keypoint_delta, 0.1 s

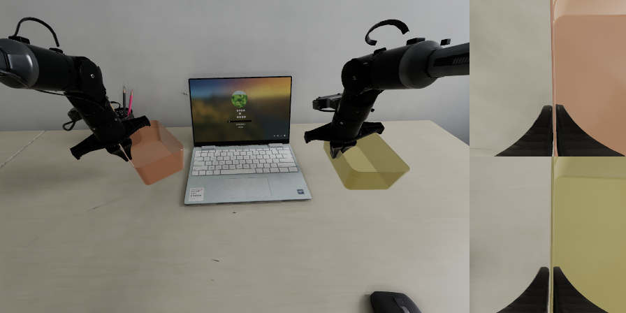R 250 325 403, 14 97 20, 99 -14 0, 2. L -275 323 395, -3 97 23, 78 -12 62, 2. Camera 392, -1 64 77, 100 1 0

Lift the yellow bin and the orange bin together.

R499491499503500502494501502 L500491500498499502505498508
